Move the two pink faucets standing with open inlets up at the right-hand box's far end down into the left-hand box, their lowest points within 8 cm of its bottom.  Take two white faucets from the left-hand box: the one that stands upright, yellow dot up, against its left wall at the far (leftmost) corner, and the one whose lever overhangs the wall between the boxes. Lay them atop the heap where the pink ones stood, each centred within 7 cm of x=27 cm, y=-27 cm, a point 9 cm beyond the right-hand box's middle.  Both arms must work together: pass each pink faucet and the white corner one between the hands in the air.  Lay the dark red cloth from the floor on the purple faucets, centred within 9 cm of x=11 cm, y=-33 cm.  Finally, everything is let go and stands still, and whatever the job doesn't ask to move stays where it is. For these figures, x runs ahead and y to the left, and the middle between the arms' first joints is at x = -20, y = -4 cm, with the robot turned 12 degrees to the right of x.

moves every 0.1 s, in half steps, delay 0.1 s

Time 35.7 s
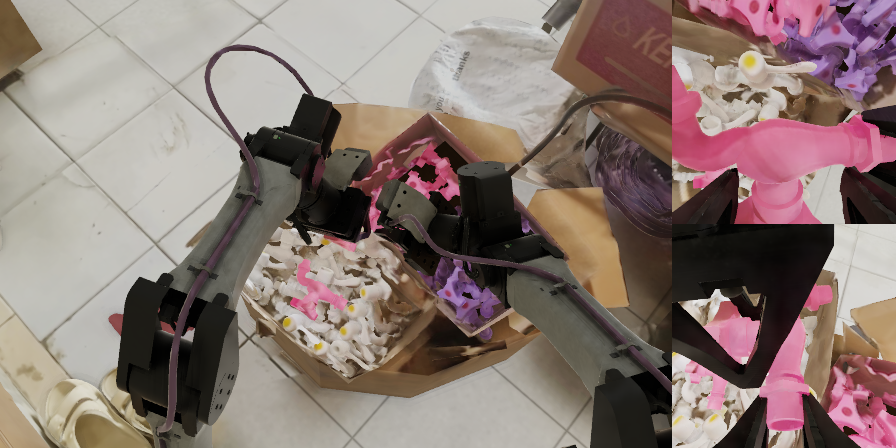C566 R516696339430563535538492592016 L507698341542591504585462463051

R500488500 L492514497499500506500
R500488500 L492514497499500506500
R500488500 L492514497497500506500
R500488500 L492512497497500506500
R500488500 L492512497497498506500
R500488500 L492512497497498506500
R498490500 L492512497497500506500
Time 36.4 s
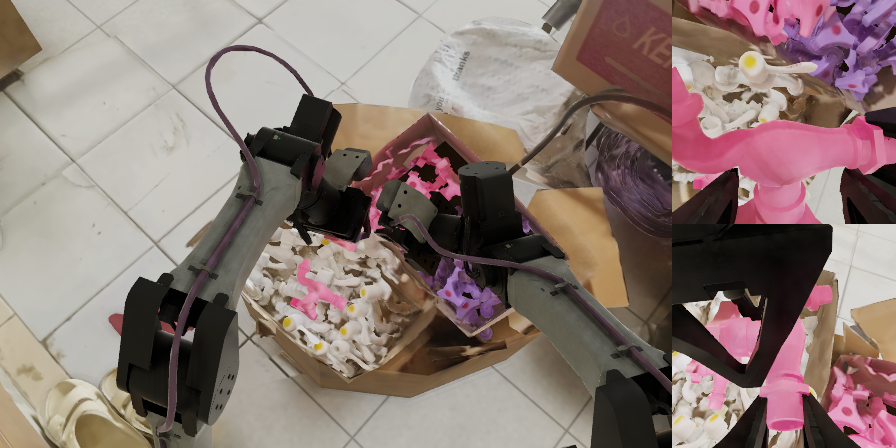C566 R516696339430562534538492592016 L507698341542591504585462463051

R498490500 L492512497497498506500
R496490501 L490512497499498506500
R496490501 L490512497497498506500
R496492503 L490512497497498506500
R496490503 L490512497497498506500
R496490503 L490512497497498506500
R496490503 L490512497497498506500
R496490503 L490512497497498506500
R496490503 L492510497497498506500
R496490503 L494510497
R496490503 L494510499
R496492503 L494510499
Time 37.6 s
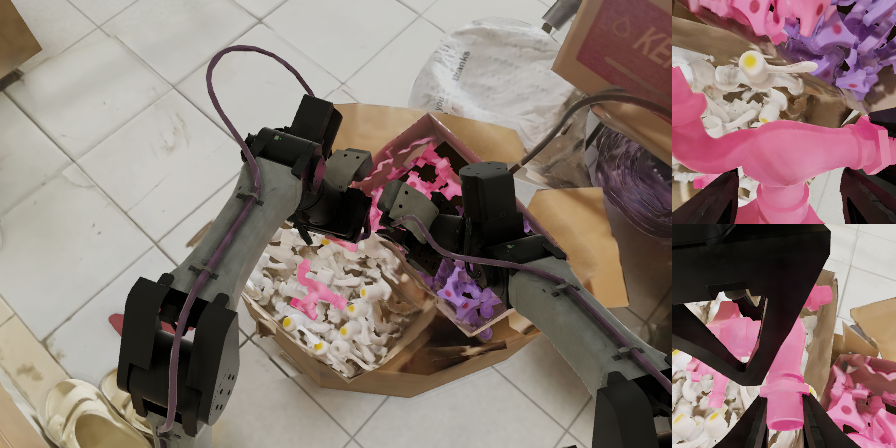C566 R516696339430563535538492592016 L507698341542591504585463463051

R496492503 L494510499
R496492503 L496508499
R496492503 L496508499
R496492503 L492508501498500502508
R496492503 L490508503498500502508
R498496500 L494508503
R502514500 L498506502
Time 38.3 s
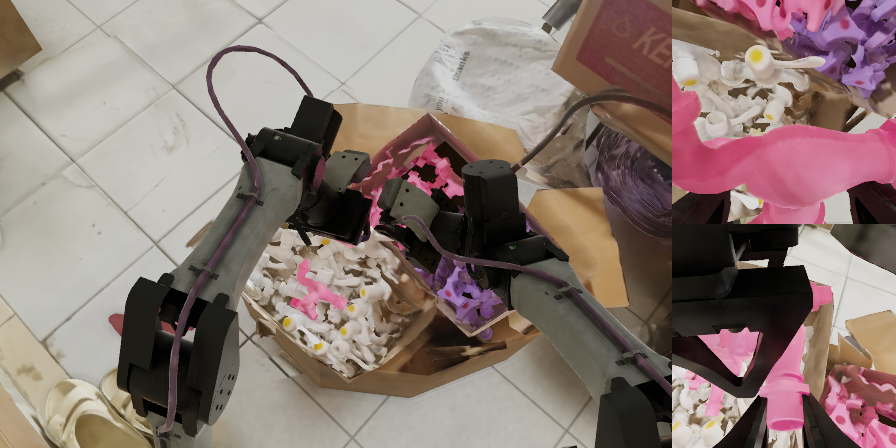C566 R515693339428560536537489592016 L506699341540592504586465464058

R504524497491502495490 L501504504
R506526497489502495490 L501504504
R506526497489502495490 L501504504
R506526497489502495490 L501504504
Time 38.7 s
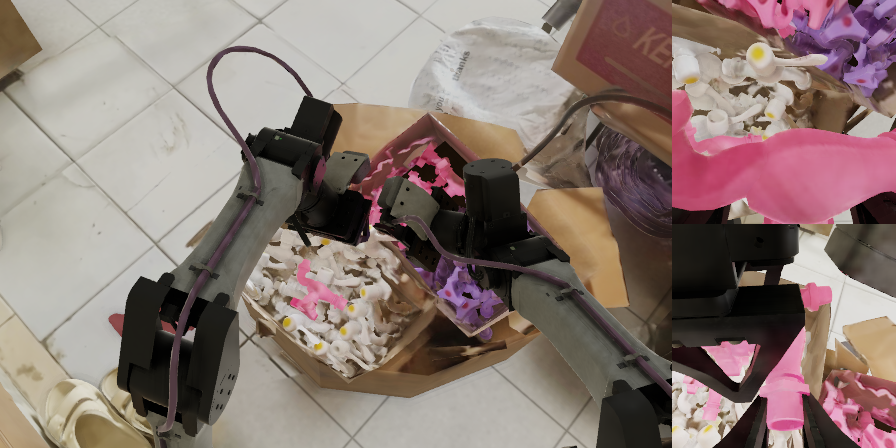C566 R515691340427558537537488592016 L506699340539592504586465464058

R506526497491504495490 L501504504
R506526497491504495490 L503504504
R506526497489504495490 L501504506
R505528495489504493490 L503502506
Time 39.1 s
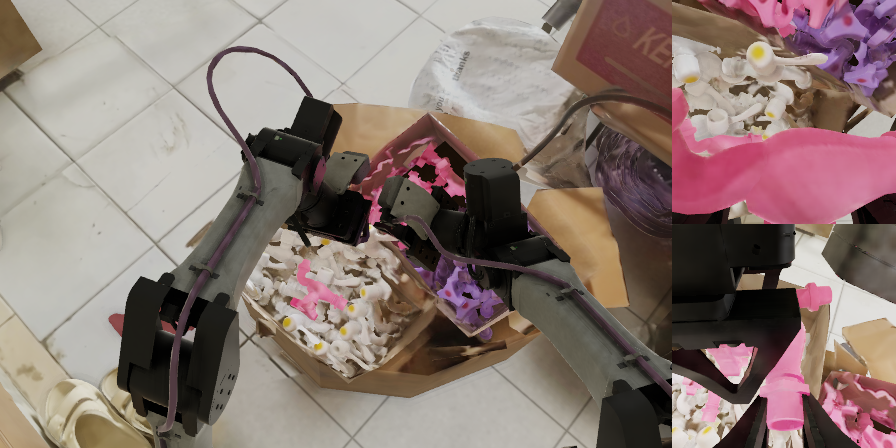C566 R515691340427557537537487592016 L506699340539592503586465464058

R505528495489504493490 L503502506
R507528495489504493490 L503502506
R507530495489504493490 L503502506
R507530495489504493490 L503502506
R505528495489504493490 L503502506
R507528495489504493490 L503498506
R507528495489504493490 L503496506
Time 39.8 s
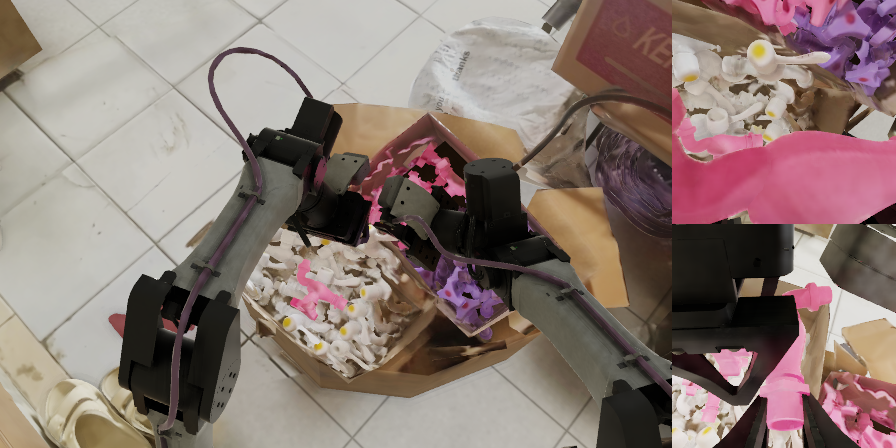C566 R515691340427557537537487592016 L506700340538592503587465464058

R507530495489504493490 L503496506
R507530495489504493490 L503496506
R507530495489502493490 L503496506
R507530495489504493490 L503496506
R505528495489502493490 L503496506
R505528495489502493490 L503496506
R505528495489504493490 L503496506
R505528495489504493490 L503496506
R507530495489504493490 L503496506
R507528495489504493490 L503496504
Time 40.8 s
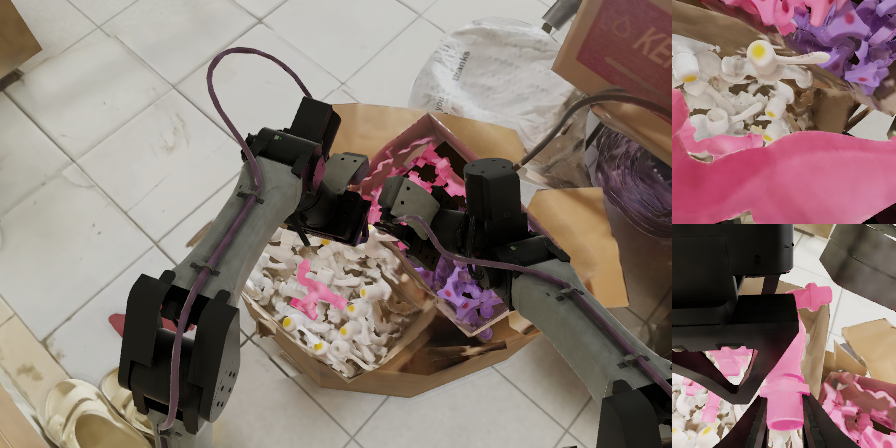C566 R515691340427557537537487592016 L505700340539592502586464464058

R507530495489504493490 L503496504
R507530495489504493490 L503496504
R507530495489504493490 L503496504
R507530495489504493490 L503496504
R505530495489502493490 L503496504
R507528495489504493490 L503496504
R507528495489502493490 L503496504
R505528495489502493490 L503498504
R505526495489502495490 L503498504
R505526495489502495490 L503498504
R505526495489502495490 L503498504
R503526496489502495490 L503498504
R503526496489502495490
R503526496489502495490
R505526495489502495490
R505526495489502495490
R503524496491502495490
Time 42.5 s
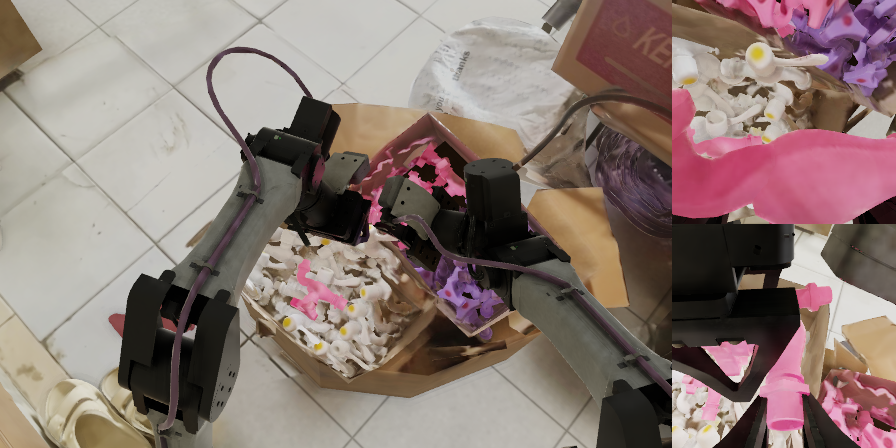C566 R515692340427558537537488592016 L506700340540592503586464464058

R503524496491502495490
R503524496491502495490
R503524496491502495490
R503522496491502495490
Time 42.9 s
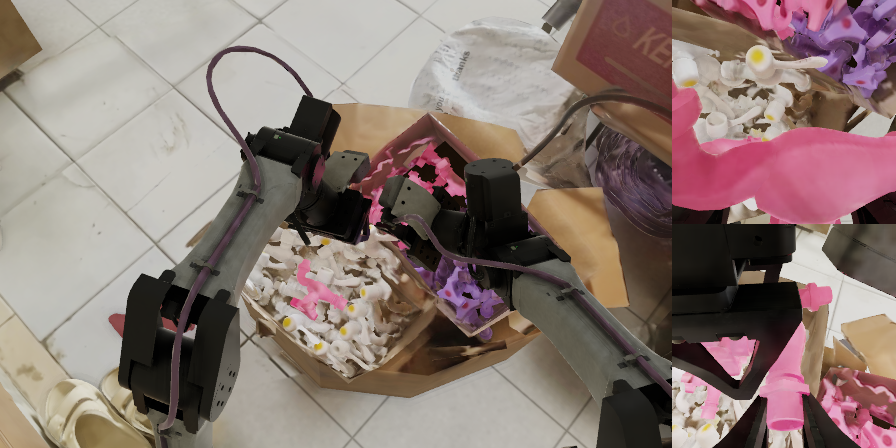C566 R516692340428558537538488592016 L506700341540592503586464463058

R503522496492502497490
R503522496492502497490
R503522496492502497490
R503522496492500497490
R503522496492500497490
R503522496492500497490
R501518496494500497490
R501518496494500497490
R501514496
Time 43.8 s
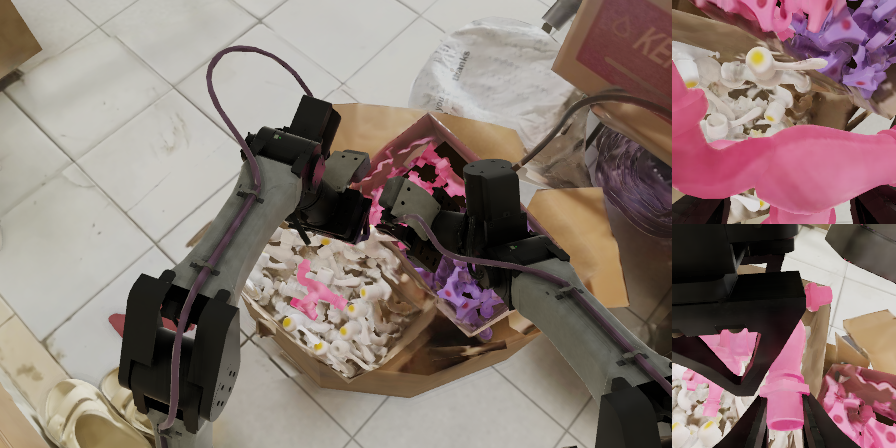C566 R516693340428559537538489592016 L506700341540592504586464463058

R502510498
R502510498
R502510498
R500510498 L500500498500500502460
R500510498 L498500498500500502460
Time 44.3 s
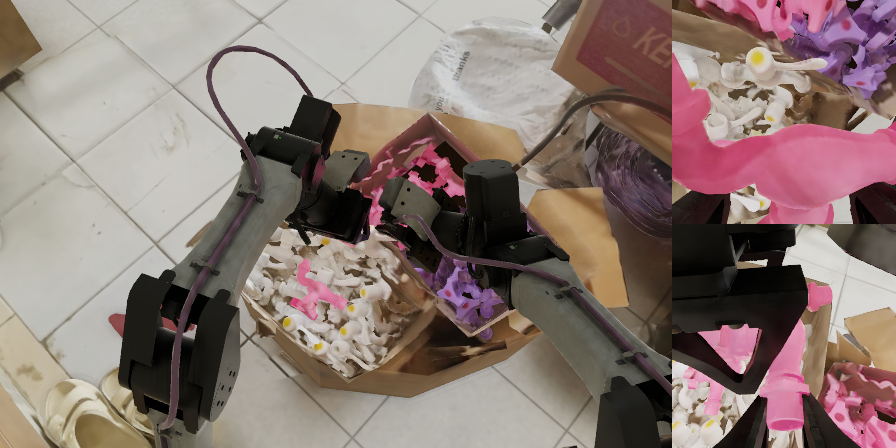C566 R516693340429560536538490592016 L506700341540592503586464463050

R500508498 L498500498500498502460
R502508498 L496500499500498502460
R502508498 L496500499500498502460
R502508498 L496500501500498502460
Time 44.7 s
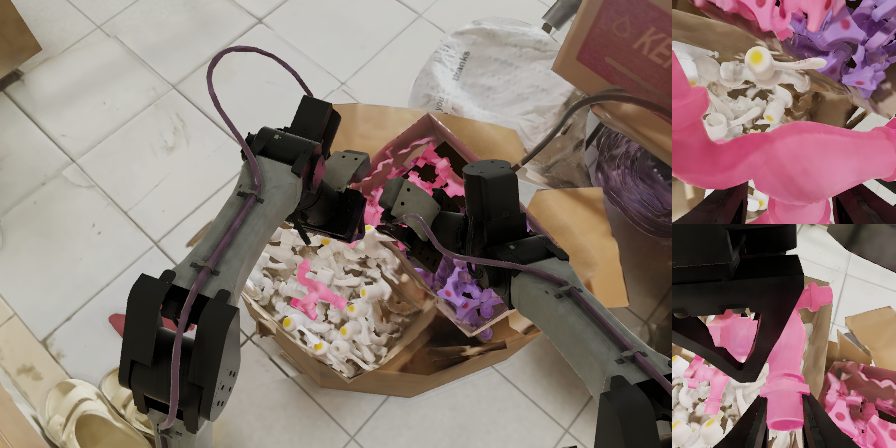C566 R516694340429560536538490592016 L506700341540592503586464463041

R500506498498500498518
R500508498498500498518
R500506498498500498516
R502506500 L496500499
R500504502 L496500499
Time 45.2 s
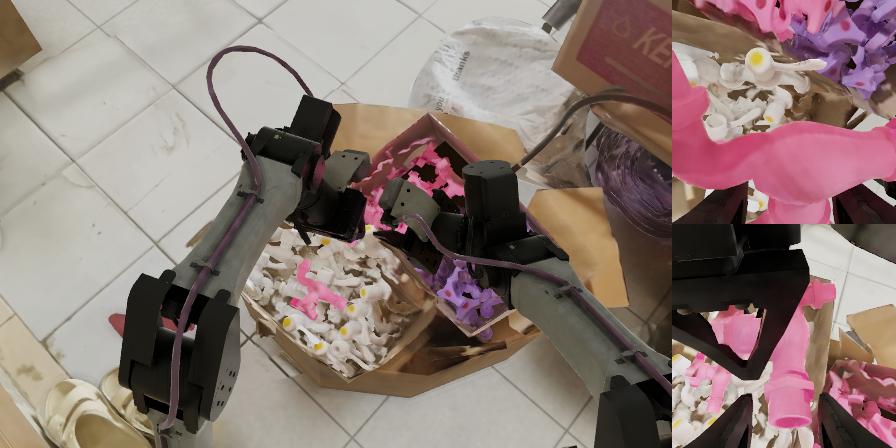C566 R516694339429561536538491592033 L506700341540591504586464463041

R500504502 L498500498
R523488493496500497500 L481514507
R546474482491502495500 L464528515498498502490
R545478490482502488500 L442546516496490513490
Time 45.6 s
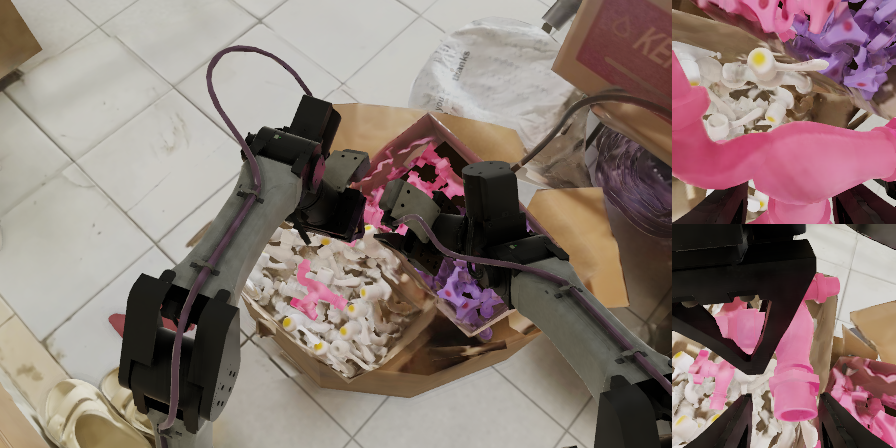C566 R517695338430562534538493592033 L505700342540592504586464464041

R532480500478504483500 L425562512493484523490
R512488500482500484500 L439554500493488521490
R510516501473502479500 L439556496491484525490
R514536496462504475500 L431558497490480530490
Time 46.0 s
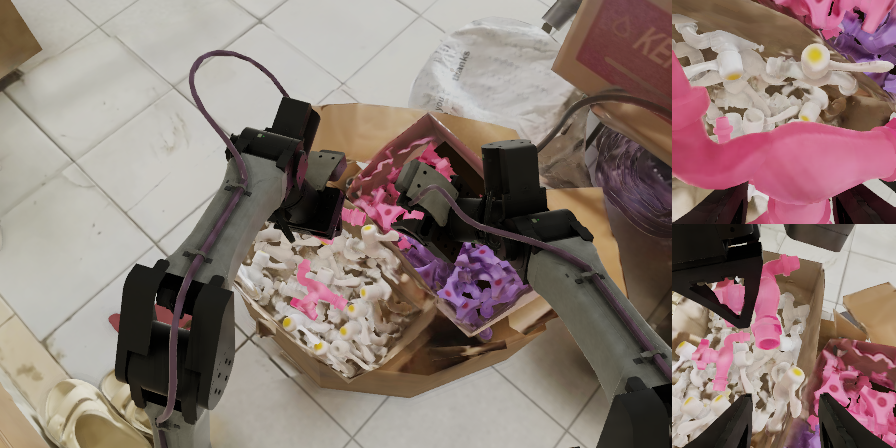C566 R522690340433568531541499591033 L497706344532595505591471471041

R512530500469504478500 L437554496490480528490
R514524500469504476500 L429560495488476532490
R516526498466504474500 L422564492488474534490
R514522500471504478500 L432554491490476530490
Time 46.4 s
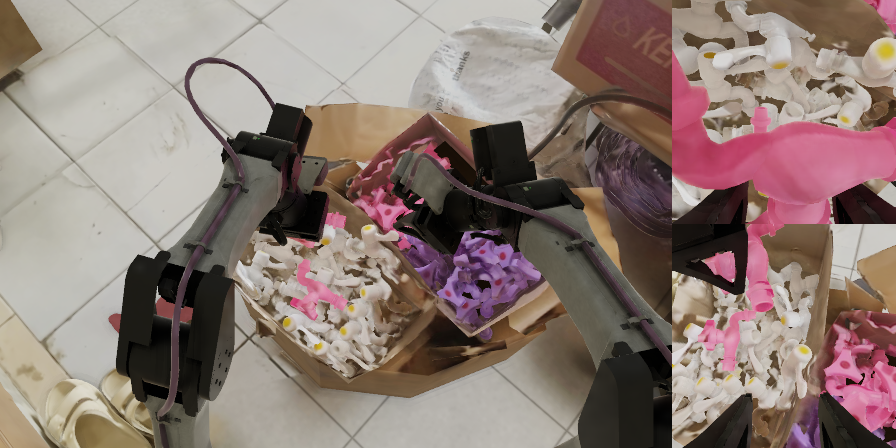C566 R524694342441578520543510590033 L488712345519598505596482480041

R516526498469504476500 L428564491488476530490
R519528493462506475500 L428568493488474532490
R514522498469504478500 L442560492489480526490
R516524496469504478500 L456572486490486519490
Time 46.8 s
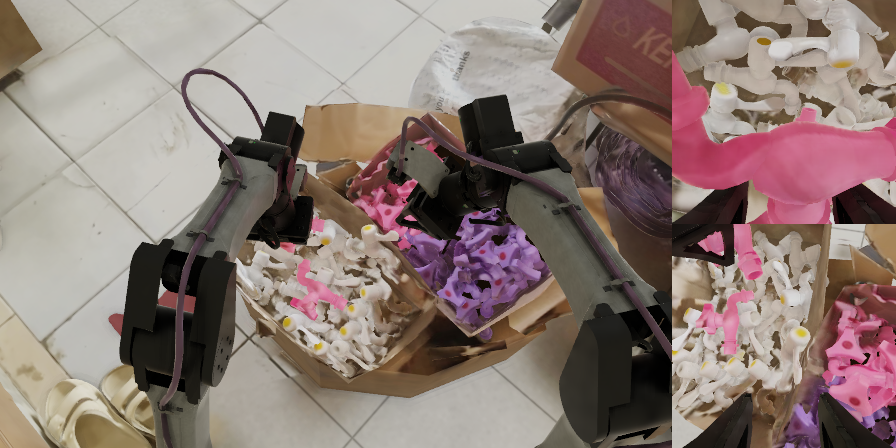C566 R525696345448585510547518587033 L480720346506600503599494491041

R517524490465506476500 L470582486494492513490
R515520492467506476500 L478580487495494509490
R515524494462506475500 L483558490497494506490
R519526489456506472500 L485530494499496504490
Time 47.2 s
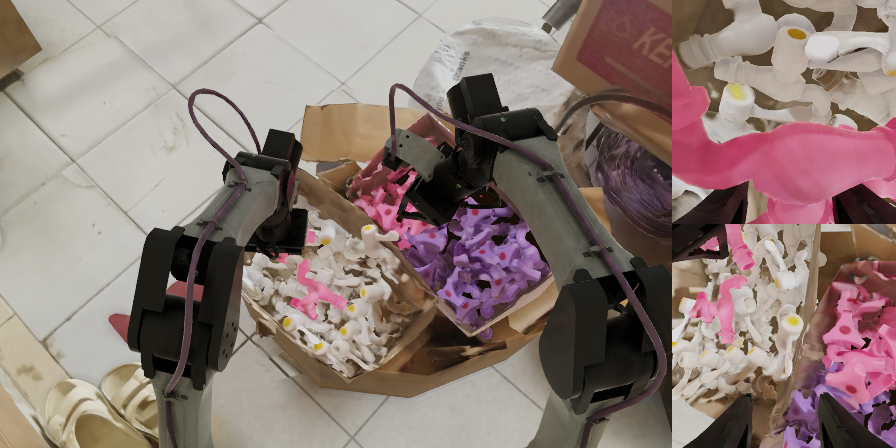C566 R527699348455590500550525583033 L477731345501600501600499495041

R517536488456506472500 L487510496
R515548480456506472500 L485508492
R509552464463504477500 L484508488495498505490
R503546465474502483500 L484508486495498505490
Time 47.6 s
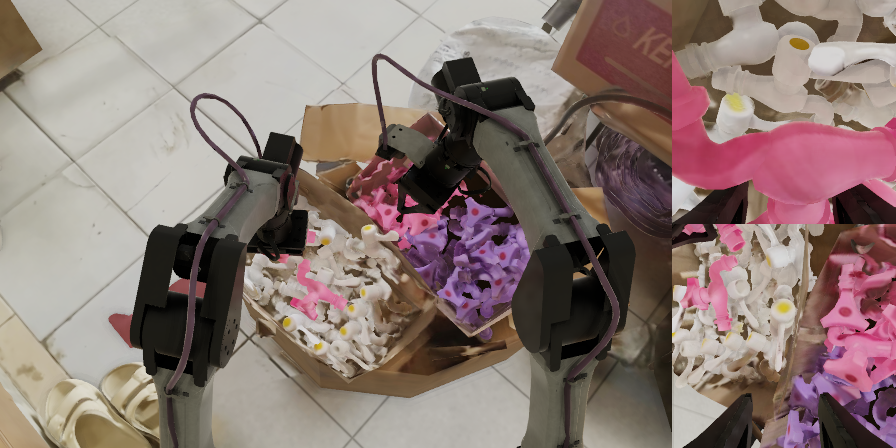C566 R528704351464592487556533576033 L477732346501600503600499496041

R502536467484500488500 L486508484495498505490
R501532476489500491500 L486508484495498505490
R501532480493500493500 L486508484494498503490
R498526486495500495500 L486508484494498503490
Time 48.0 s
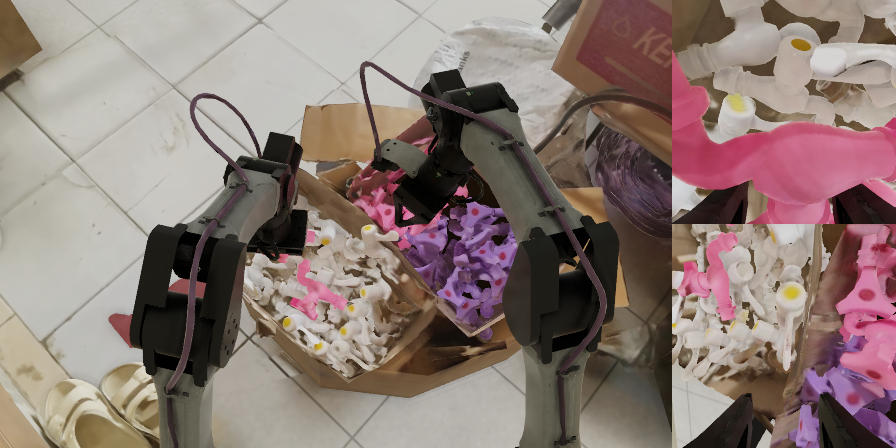C566 R527709347467592480557536573033 L477732346500600503600500496041

R498526488497500494500 L486508484494498503490
R497522490497500494500 L486508484494498503490
R497520490497498494500 L488508483494498503490
R499514490497498494500 L490506483494498503490
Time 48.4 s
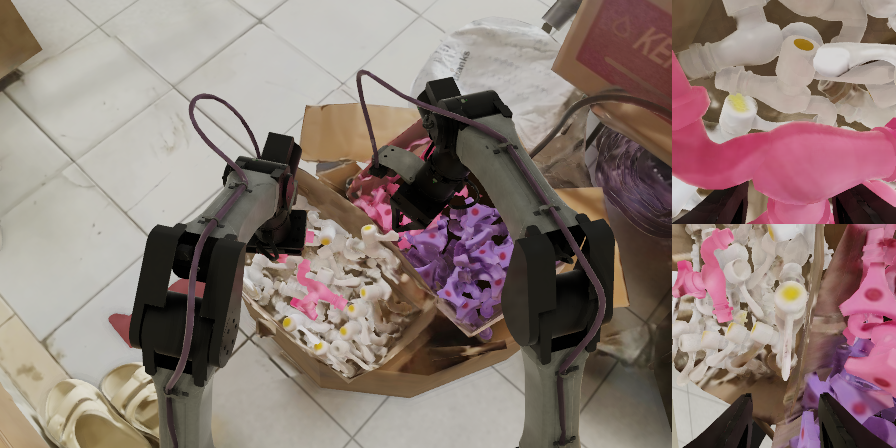C566 R526712347468592479558537573033 L476733346500600502600500496041

R501512490497498494500 L492504489
R502512488497498494500 L495502493
R504510487495498495500 L495502493
R504508487495498495500 L495502491
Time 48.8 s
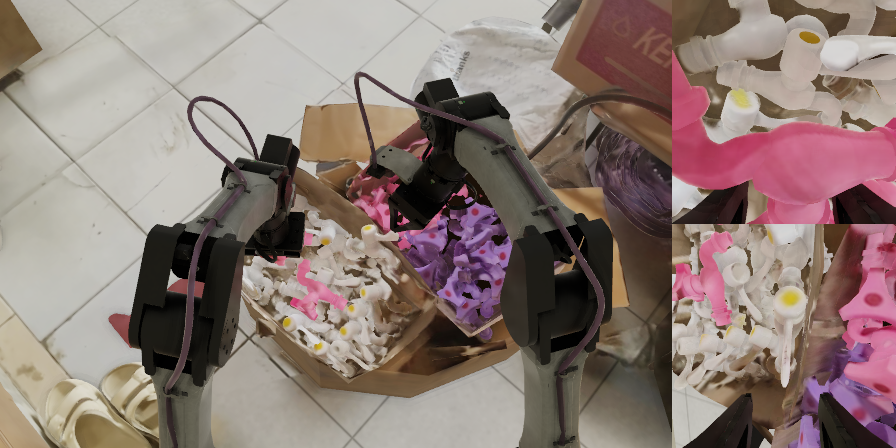C566 R526713347467592480558536573033 L476733346500600502600500497041

R504506487497498494500 L495502493
R504506487497498494500 L495502493
R504506487497498494500 L495502493
R505504489497498494500 L495502491
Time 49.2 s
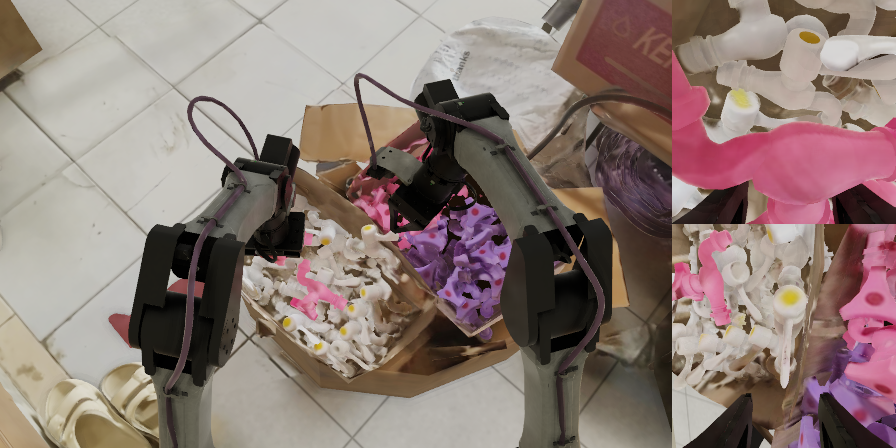C566 R526713347468592480558536573033 L476733346500600502600500497041

R505504489497498494500 L495502493
R503502490497500494500 L495502493
R503502490 L495502493
R503502490 L495502493
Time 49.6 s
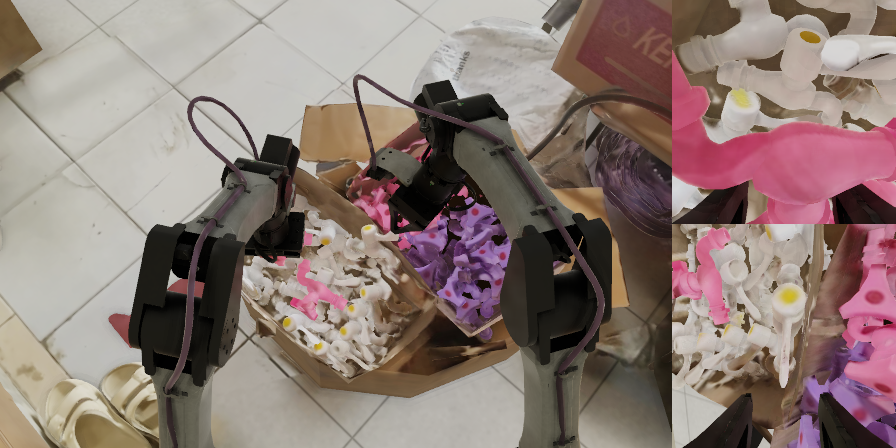C566 R526714347468593480558536573033 L476733346500600502600500497041

R503502490 L495502493
R503500492 L497502492
R503500492 L497500492
R503500492 L499500494
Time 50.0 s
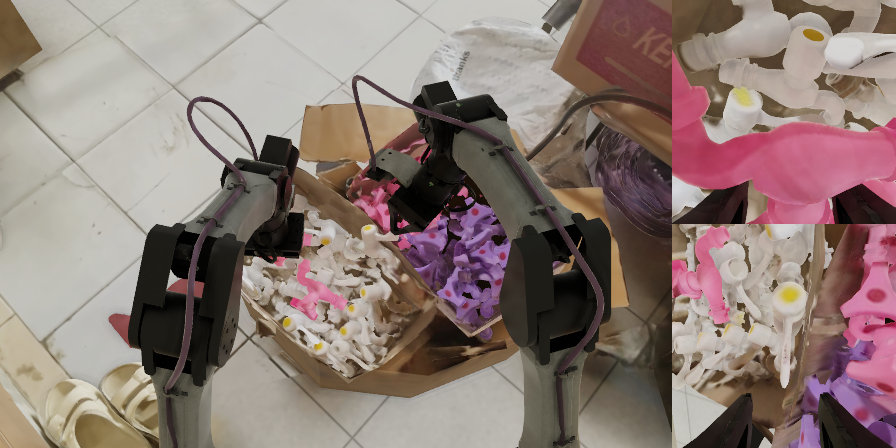C566 R526714346469593479559536573033 L475733345500600501600500497041

R503500492 L499500496
R503500492
R503500492
R503498492
R503498494
R501498494
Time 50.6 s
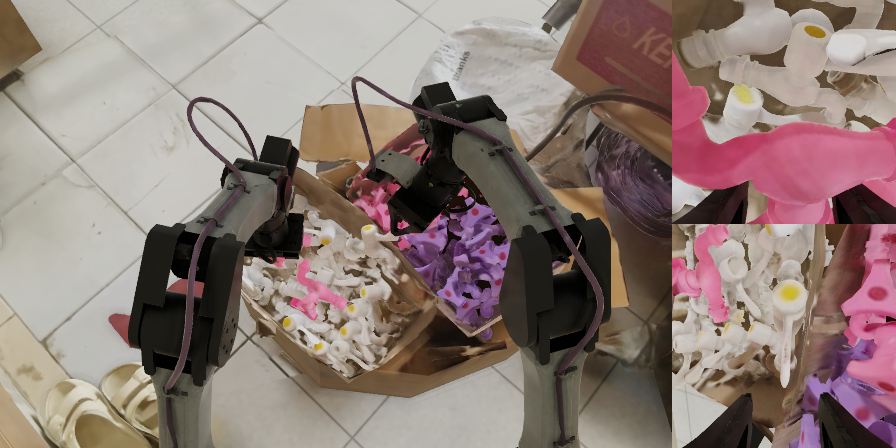C566 R526714346469593479559536572033 L475733345499600501600501497041

R501496494
R501496494
R497512492 L500516498
R491526493 L500530500
R489534493 L500538502
R490524497 L501532506
R492522499 L501530508
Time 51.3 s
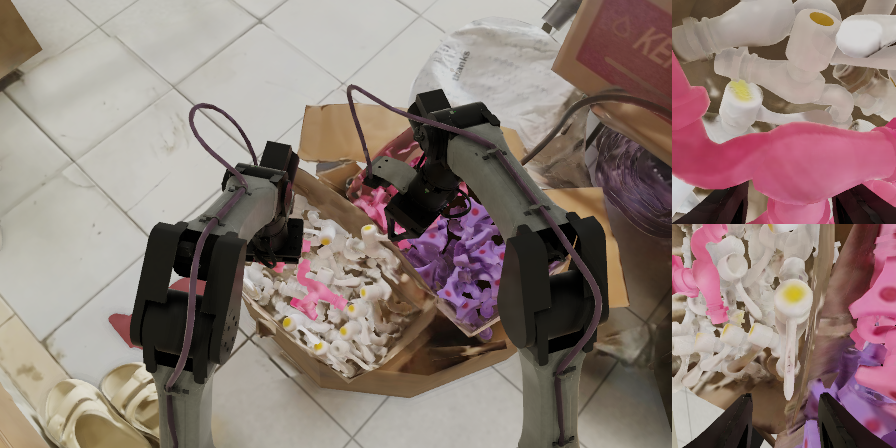C566 R525718345470593478559536572033 L475737343499600499600501497041

R496520499 L503524510
R496522497 L504526512
R496520497 L501528510
R496520497 L501526508
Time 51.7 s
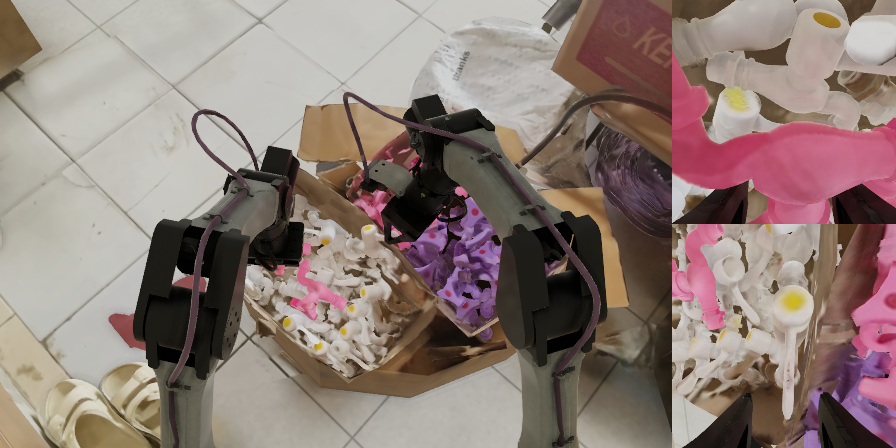C566 R524720345470593479559536573033 L475740344499600499600501497041

R496520497 L501526506
R497520494 L501522508
R497516496 L501516508
R499512496 L501512508
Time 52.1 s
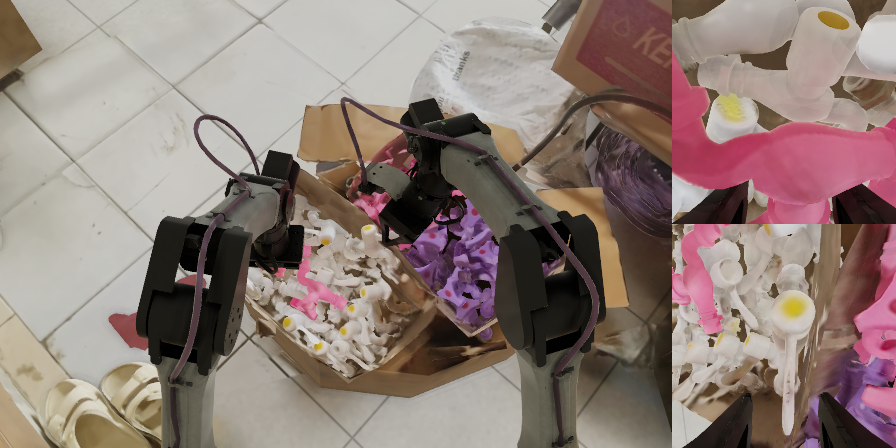C566 R523722345469593479559535573033 L475742344499600499600501497041

R499510496 L501508506
R501510496 L501508506
R501510496 L501508504
R501510494 L501508506
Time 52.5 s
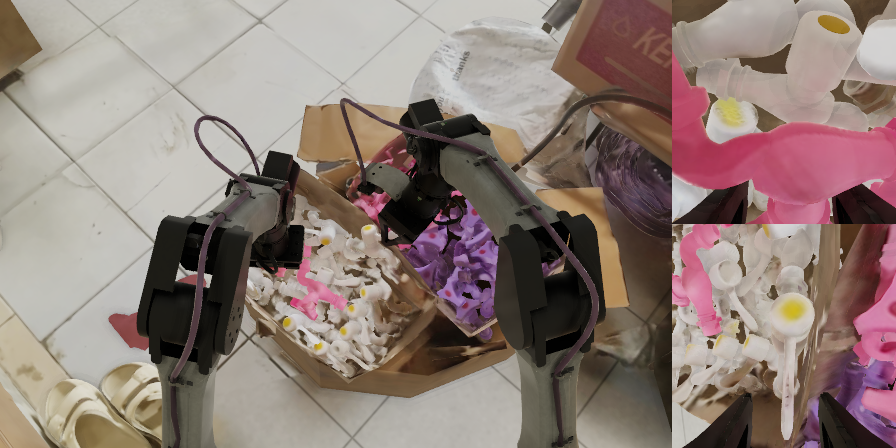C566 R523722345469593480559535573033 L475743344499600500600501497041

R501510494 L501508506
R501510494 L501508506
R501510494 L501508504
R501510494 L501508506
R501508494 L501506504
R501508496 L501504504
R501508496 L501504504
R501508496 L501504504
R501508496 L501504504
R501508496 L501504504
R501508496 L501504504
R501508496 L501504504
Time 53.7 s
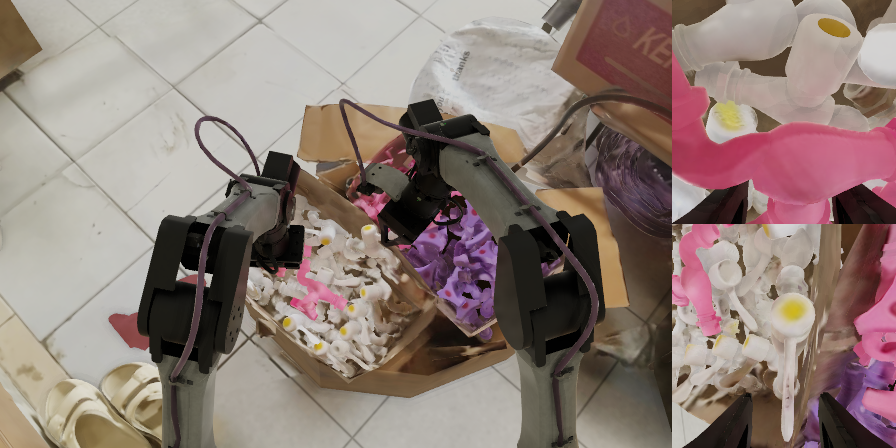C566 R523722345470593480559535573033 L475743344499600500600501497041

R501506496
hold
hold
hold
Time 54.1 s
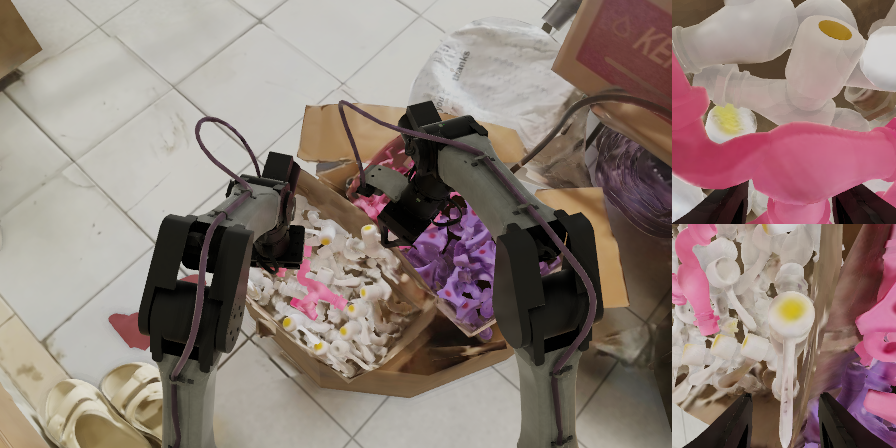C566 R523723345470593479559535573033 L475744344499600500600501497041

R502500498498500500466 L500498502500500500514
R502500498498500500466 L500498500500500500513
R502500498498500500487 L500498500500500500512
R500498498498500500495
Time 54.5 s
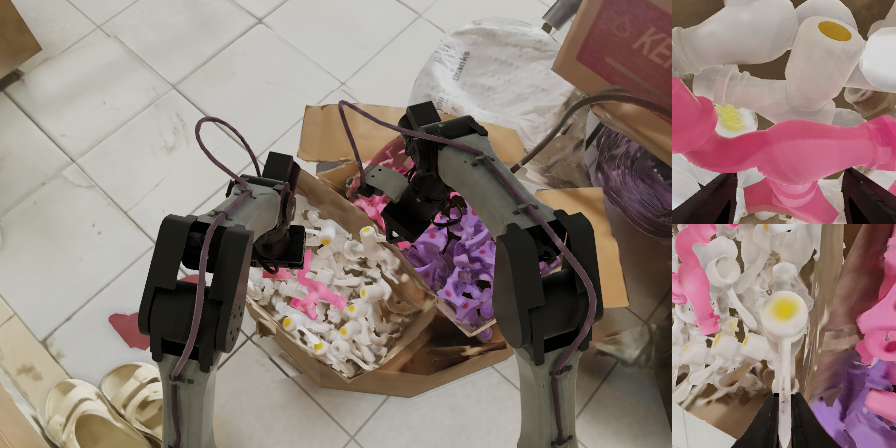C566 R523723344470593479559536572005 L475744344499600500600501497053

R500498500498500500495
R500498500498500500495
R500470500 L500462500
R500440500 L500424500
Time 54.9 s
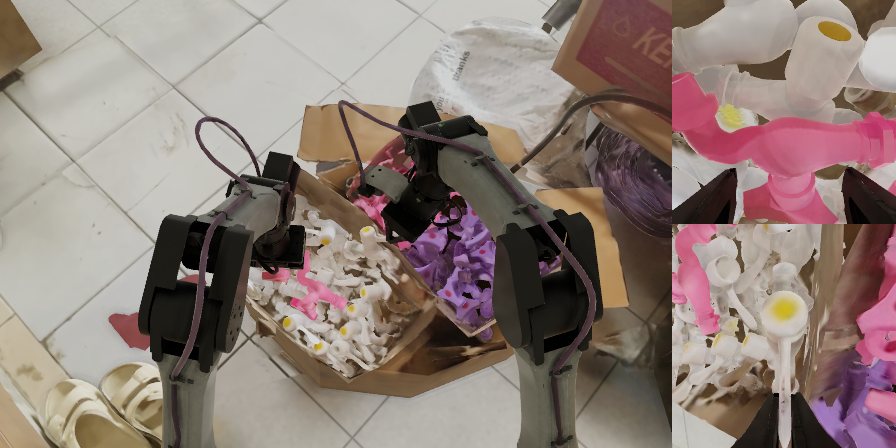C566 R523723344470593478559536572006 L475744344499600500600501497053

R500398502502502500495 L496398503500506500500
R501368504506502499495 L495376511502510500500
R508368503515512494495 L486392514498524498500
R516372502523520489495 L474420505490538497500
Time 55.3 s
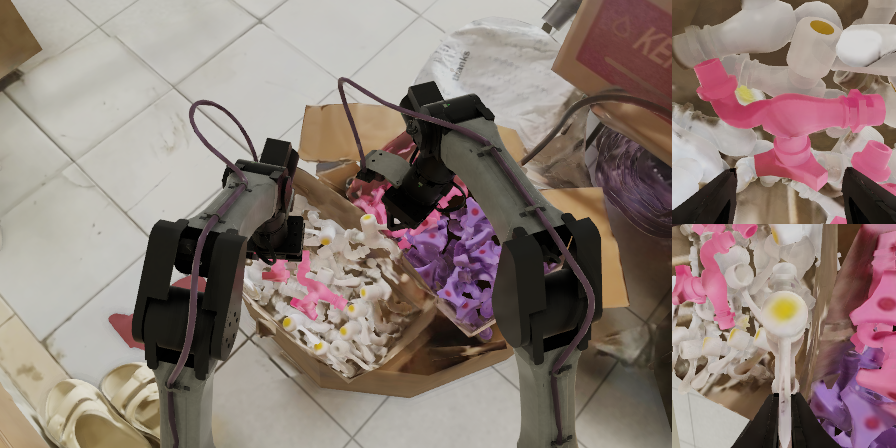C566 R523714346471593479560535572006 L475736345499600498600501497053

R522388501532528486495 L467448494484548498494
R524392513542532482495 L466462488477554497494
R527416521546536482495 L470474486475560497493
R529438533550538481495 L470482488473562497500
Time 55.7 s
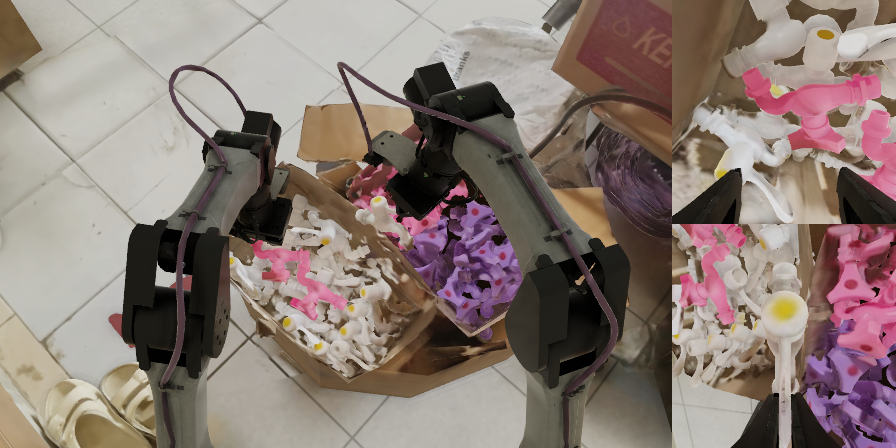C566 R526699346477597493570521568005 L470725349499600496597500477047

R529462538552540481495 L470482484473562497495
R530472546556540482495 L468478486473562497500
R529470553560540484495 L468476486475562495495
R528464559564540483495 L466476486475560495500
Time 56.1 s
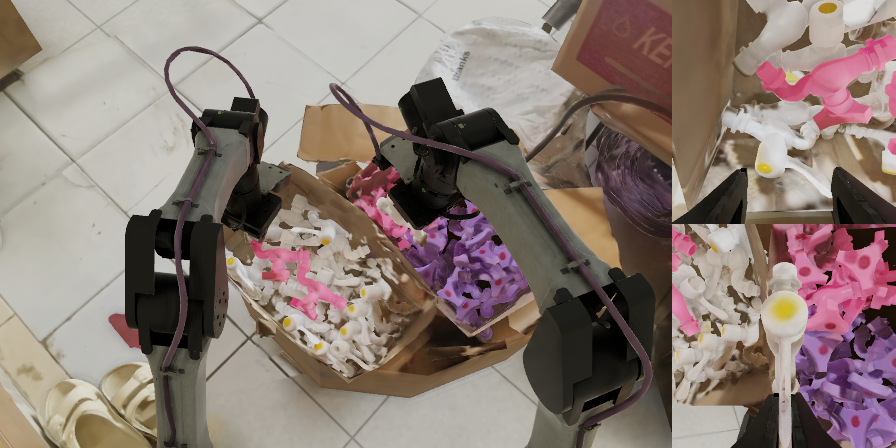C566 R530699346489599508581504559006 L466724350497599488590497456042

R527458563567540485495 L468508470477548497500
R529456563569540485495 L472540457482536498500
R531454563569542485495 L482540458484524498500
R533452562569542485495 L493522475492516497500
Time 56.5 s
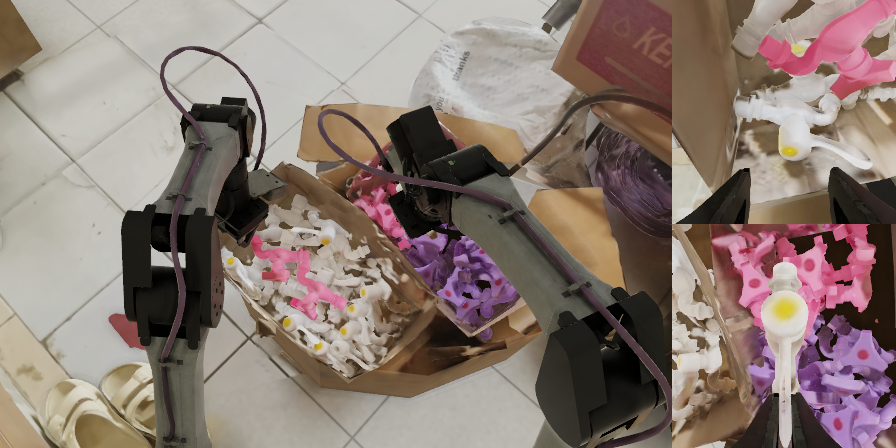C566 R535702349503596528588484545006 L461724349495598480578492438039

R531450563571542487495 L500500502501510496500
R532450558569540487495 L502496502502508498500
R532466558563536490495 L504496497500506498500
R528478557558530494495 L503496496
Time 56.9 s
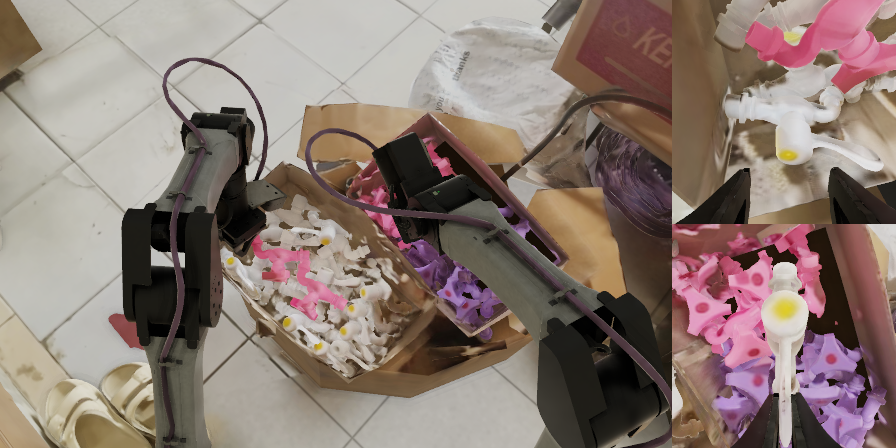C566 R540705353522586546590464523006 L460728346494597477574489434039

R521476550546522498495 L503494496
R514484545536514501495 L503494496
R510490543531510504495 L503494496
R509502537525508503495 L503494496
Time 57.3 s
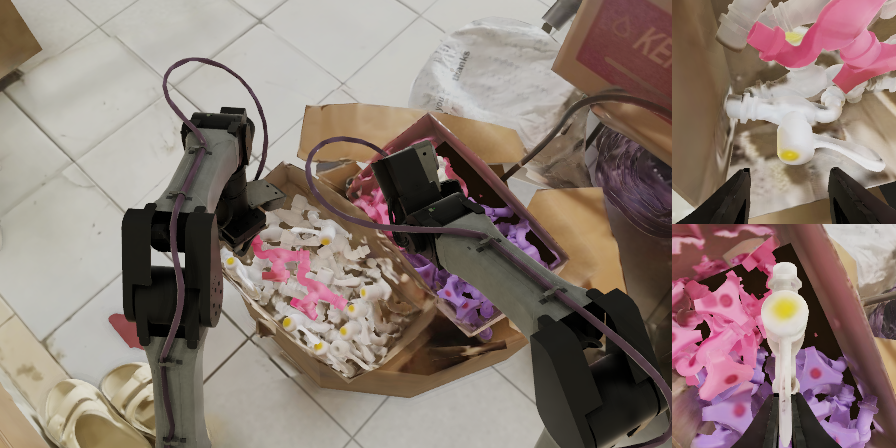C566 R543707357528578556590459512006 L460728346493597477574490434039

R510504531520508501495 L503494496
R508498531518506502495 L503496496
R510490531520506501495 L503494496
R510488529518506502495 L503494496
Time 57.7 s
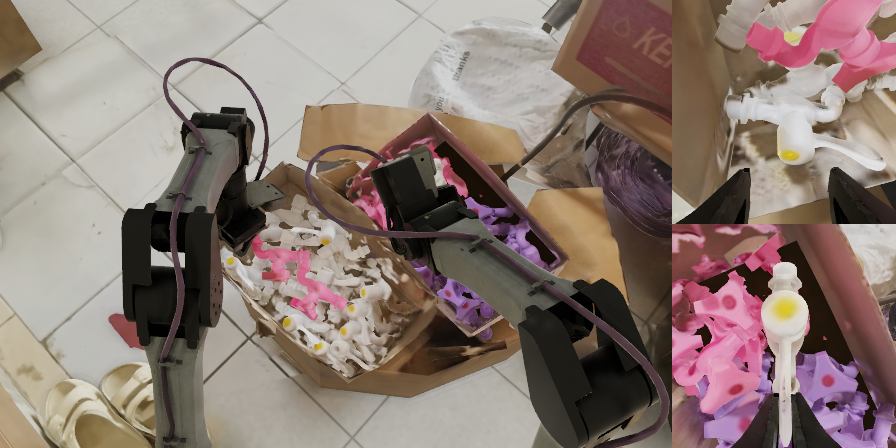C566 R543711358529577557590459511006 L460728346493597477573489433039

R512490527518506502495 L503494496
R512492527516506500495 L503494496
R512490527516506500495 L503494496
R511484525516504500495 L501496496
